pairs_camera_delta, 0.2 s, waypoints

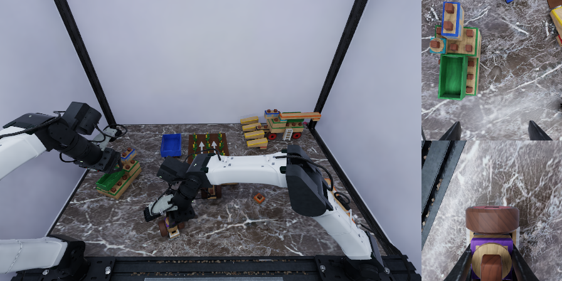R -128 258 619, -43 80 41, -41 -59 70, 30. L -321 82 620, 12 44 89, 96 16 -21, 63. Camera 660, -1 -76 -65

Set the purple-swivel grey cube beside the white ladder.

R: position x=+2 y=-3 z=+0 rotation rx=+0.1 ry=+0.9 rz=+0.2 grip=+21 | L: position x=-49 y=-1 z=+64 rotation rx=+4.0 ry=+4.2 rz=+1.6 grip=+22
